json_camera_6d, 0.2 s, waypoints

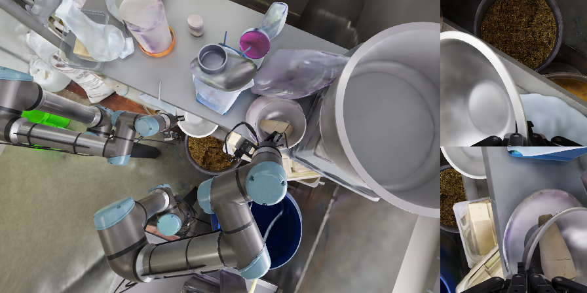R 159 -10 624, 24 -27 93, 51 -78 -36, 4. L -223 -155 978, 19 -26 95, -97 8 22, 5. Camera 1187, 0 -9 -100
{"right": {"position": [0.159, -0.010, 0.624], "rotation": [-0.826, -0.562, 0.050, 0.510, -0.782, -0.358], "gripper": 0.004}, "left": {"position": [-0.223, -0.155, 0.978], "rotation": [0.138, 0.961, 0.239, -0.972, 0.085, 0.221], "gripper": 0.005}}

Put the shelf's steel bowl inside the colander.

{"right": {"position": [0.159, -0.010, 0.623], "rotation": [-0.833, -0.551, 0.050, 0.500, -0.788, -0.359], "gripper": 0.000}, "left": {"position": [-0.143, -0.169, 1.049], "rotation": [0.511, 0.855, 0.092, -0.817, 0.449, 0.363], "gripper": 0.000}}
